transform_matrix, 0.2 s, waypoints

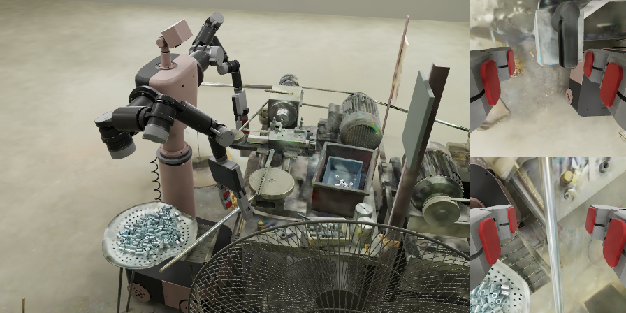R 395 -213 129, 21 10 -97, 87 -47 14, 106. L 147 565 -12, 20 -15 -97, 4 -99 17, 106. Camera 851 -1469 1318, -29 77 -56, 94 35 0
right matrix: 0.445 0.871 0.209 0.395 0.877 -0.471 0.095 -0.213 0.181 0.141 -0.973 0.129; gripper: 0.106
left matrix: 0.980 0.042 0.195 0.147 0.073 -0.985 -0.154 0.565 0.186 0.165 -0.969 -0.012; gripper: 0.106

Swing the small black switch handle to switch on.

right matrix: 0.445 0.871 0.209 0.395 0.877 -0.471 0.095 -0.212 0.181 0.141 -0.973 0.129
left matrix: 0.980 0.044 0.195 0.146 0.071 -0.989 -0.129 0.574 0.187 0.140 -0.972 -0.016
